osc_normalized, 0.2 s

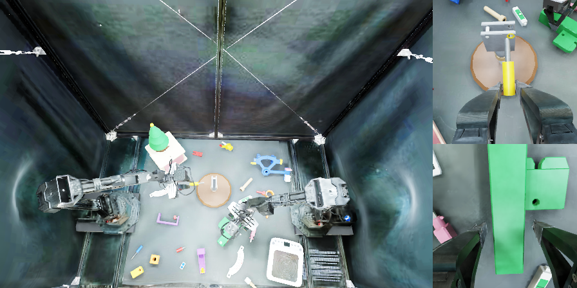R -42 -108 31, -18 17 -97, 67 74 0, 55. L 106 115 164, 7 -76 -64, -100 -6 -3, 13. Camera -217 19 1256, 44 -1 -90, 1 -100 2

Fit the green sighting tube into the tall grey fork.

[-0.002, 0.004, -0.024, 0.000, 0.000, 0.000, -0.71, 0.000, 0.000, 0.000, 0.000, 0.000, 0.000, 1.00]
